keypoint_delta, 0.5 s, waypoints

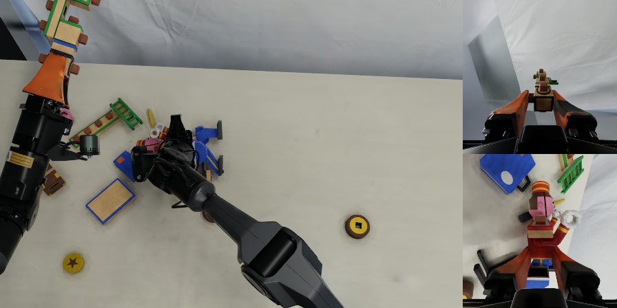R -109 918 490, 2 78 62, -7 -62 78, 39. L -257 549 432, 28 -37 88, -23 87 44, 42. Camera 989, 0 89 46, 100 0 0

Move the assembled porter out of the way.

R501500502495476531500524470 L500500500509464482490537519
